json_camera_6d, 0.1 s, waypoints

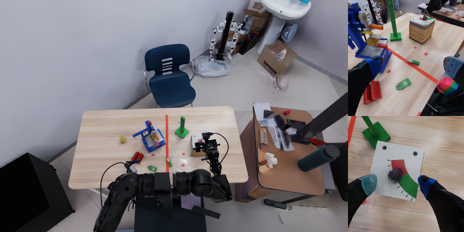R 186 169 1285, -11 -17 98, 98 -16 8, 63. L -165 292 1143, 73 -44 53, 66 67 -35, 94. Camera 1368, 0 -50 -87
{"right": {"position": [0.186, 0.169, 1.285], "rotation": [-0.144, -0.972, -0.188, 0.983, -0.162, 0.085], "gripper": 0.063}, "left": {"position": [-0.165, 0.292, 1.143], "rotation": [0.198, -0.598, -0.777, 0.657, 0.669, -0.347], "gripper": 0.094}}

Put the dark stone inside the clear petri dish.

{"right": {"position": [0.178, 0.175, 1.309], "rotation": [-0.147, -0.971, -0.187, 0.983, -0.165, 0.085], "gripper": 0.062}, "left": {"position": [-0.165, 0.292, 1.143], "rotation": [0.199, -0.598, -0.777, 0.657, 0.669, -0.347], "gripper": 0.094}}
